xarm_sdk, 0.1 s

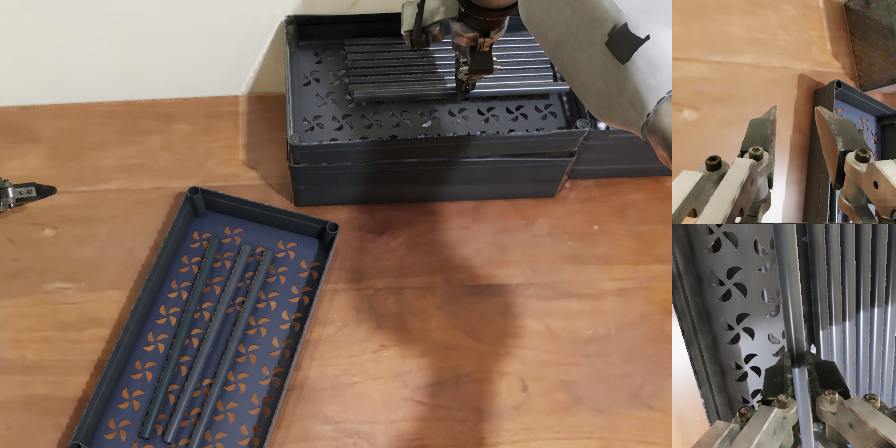R 712 -179 150, 14 0 -99, 99 3 14, 11. L 590 303 130, 52 -55 -66, -14 -81 57, 26. Camera 109 -17 880, 50 -1 -86, -2 -100 0
right.set_servo_cartesian([712.3, -178.6, 150.5, 172.2, 0.2, 91.8])
right.set_gripper_position(103)
left.set_servo_cartesian([590.5, 303.4, 130.4, 139.0, -29.7, 13.4])
left.set_gripper_position(253)

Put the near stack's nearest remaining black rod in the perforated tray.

right.set_servo_cartesian([698.7, -179.9, 176.6, 171.9, 0.2, 92.1])
right.set_gripper_position(0)
left.set_servo_cartesian([590.4, 303.5, 130.1, 139.1, -29.7, 13.2])
left.set_gripper_position(255)
